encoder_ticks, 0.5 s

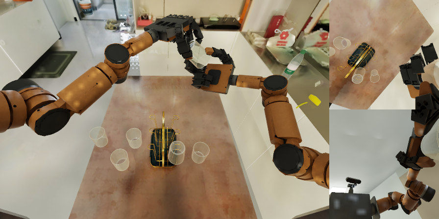R joints 136 -91 -51 -63 43 68 68, 708 -148 454, -15 61 78, -3 -79 61, 44, tips -88 -59 160, -118 -138 141, -79 -139 143, -37 -90 42, -19 -109 36. L joints -146 -96 -81 48 -73 -9 -128, 715 -110 473, -12 -45 -89, 98 -18 -4, 47, tips -95 69 153, -123 146 143, -80 144 150, -37 91 42, -19 109 35. Torso joints 625. Base. Head 0 49. Camera 99 3 799, 67 -2 -74, -1 -100 2
3600,1013,1463,1327,2541,2824,2825,44,-88,-59,160,-118,-138,141,-79,-139,143,-37,-90,42,-19,-109,36,385,950,1131,2600,1220,1946,588,47,-95,69,153,-123,146,143,-80,144,150,-37,91,42,-19,109,35,625,0,0,2048,2048,2601

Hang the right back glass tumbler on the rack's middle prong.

3600,1013,1463,1327,2542,2824,2826,106,-92,-60,160,-143,-171,150,-120,-193,145,-38,-91,42,-19,-109,36,384,951,1132,2599,1220,1945,587,41,-95,67,154,-122,145,143,-79,143,150,-37,91,43,-18,109,35,625,0,0,2048,2048,2600
